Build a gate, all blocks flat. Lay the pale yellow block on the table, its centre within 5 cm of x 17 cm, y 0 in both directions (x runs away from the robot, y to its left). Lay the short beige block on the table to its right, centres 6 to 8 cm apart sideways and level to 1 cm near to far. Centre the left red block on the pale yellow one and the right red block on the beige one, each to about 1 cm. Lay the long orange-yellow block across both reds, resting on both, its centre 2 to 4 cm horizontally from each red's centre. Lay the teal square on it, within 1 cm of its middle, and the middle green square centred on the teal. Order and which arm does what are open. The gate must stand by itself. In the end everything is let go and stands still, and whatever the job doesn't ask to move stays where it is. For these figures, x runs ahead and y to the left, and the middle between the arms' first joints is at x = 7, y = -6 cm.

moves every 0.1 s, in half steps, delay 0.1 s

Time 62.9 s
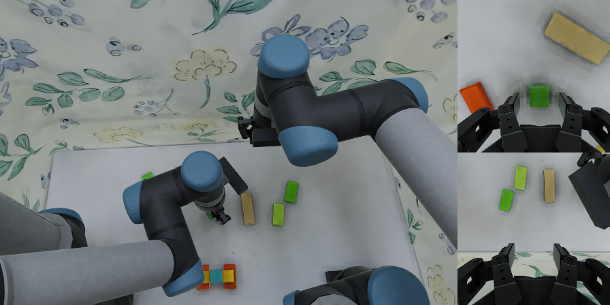C567 R516683328500600500400500494050 L484730300501600500561500420051

L496516499
L496516497
L496510497500500502460
L498504498500500502460
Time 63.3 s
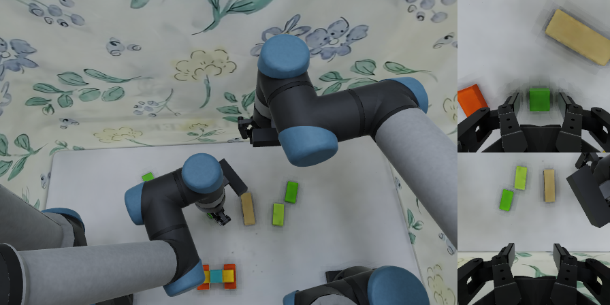C567 R516683328500600500400500494050 L484733300500600500561500421050

L498500498500500502460
L498498498500500500465
L498496498500500500475
L500494498500500500475
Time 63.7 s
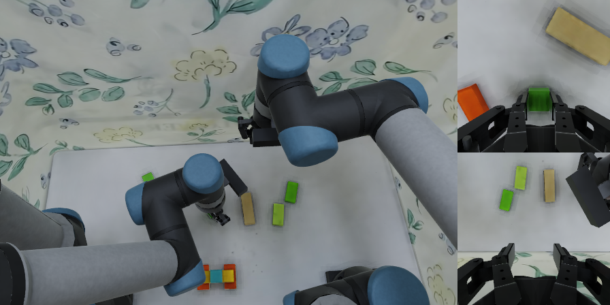C567 R516683328500600500400500494050 L483733300500600500561500421026

L500486498500500500475
L500476498
L500470498
L500470498
